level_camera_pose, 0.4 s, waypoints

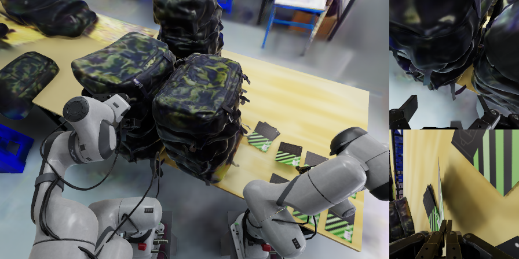R 594 1158 449, -18 57 80, 10 82 -56, 4. L -293 730 473, 3 90 44, 100 -3 -1, 88. Camera 1250, -1 85 53, 100 1 0
R648789362482557580510582444004 L427682368503590544600497499088

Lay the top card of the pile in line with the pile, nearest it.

R650799361484557580511582444000
